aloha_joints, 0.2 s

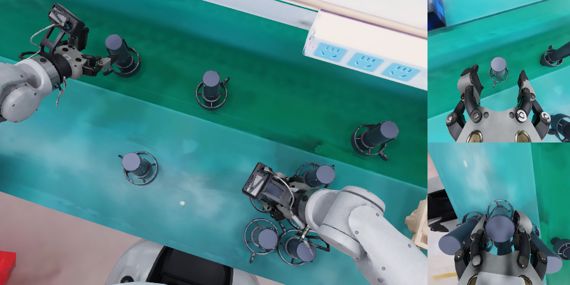R joints -43 -32 25 -117 -35 -20 55, 325 -108 140, 12 48 -87, 97 -24 0, 52. L joints 153 39 -103 -89 -21 -4 30, 527 375 184, 80 -29 -53, -34 -94 0, 79. Camera 231 -3 942, 20 6 -98, 30 -95 0
[2.679, 0.674, -1.789, -1.556, -0.359, -0.062, 0.528, 0.66, -0.758, -0.563, 0.436, -2.043, -0.613, -0.342, 0.963, 0.43]

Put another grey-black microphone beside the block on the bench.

[2.686, 0.674, -1.795, -1.549, -0.371, -0.055, 0.526, 0.67, -0.758, -0.563, 0.436, -2.043, -0.613, -0.342, 0.963, 0.21]
